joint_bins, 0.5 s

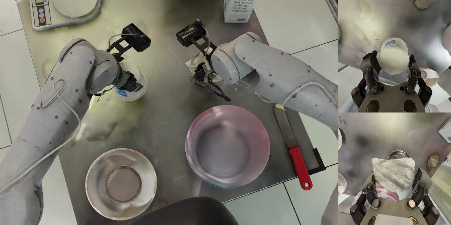R joints 4 -40 3 -92 -5 25 71, 521 -235 128, 32 9 -94, 30 -95 1, 103. L joints -9 -83 3 -52 -2 -18 -66, 559 -22 147, 16 -30 -94, -88 -47 0, 79. Camera 176 -8 1159, 24 -8 -97, -32 -95 0

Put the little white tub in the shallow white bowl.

129 141 129 109 129 114 129 186 118 131 123 124 122 124 117 81
